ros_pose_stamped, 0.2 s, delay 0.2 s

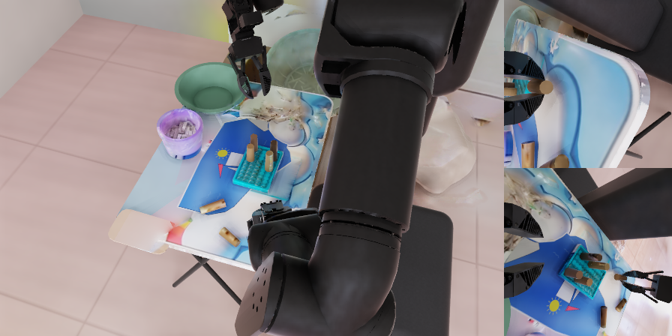R 275 -169 100, -46 57 -68, 78 62 0, 34. L 151 140 33, 24 -63 -74, 89 44 -8, 18. Camera 23 671 892, 19 -59 -79, -95 -30 0
right_pose: {position: {x: 0.2746, y: -0.1692, z: 0.1000}, orientation: {x: -0.397, y: -0.826, z: -0.173, w: 0.361}}
right_gripper: {position: 0.0336}
left_pose: {position: {x: 0.1509, y: 0.1404, z: 0.0331}, orientation: {x: 0.479, y: 0.800, z: -0.223, w: 0.284}}
left_gripper: {position: 0.0181}

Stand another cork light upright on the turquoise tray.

right_pose: {position: {x: 0.2744, y: -0.1690, z: 0.0999}, orientation: {x: -0.398, y: -0.826, z: -0.173, w: 0.361}}
right_gripper: {position: 0.0335}
left_pose: {position: {x: 0.2159, y: 0.1046, z: 0.0699}, orientation: {x: 0.273, y: 0.910, z: -0.265, w: 0.164}}
left_gripper: {position: 0.0001}
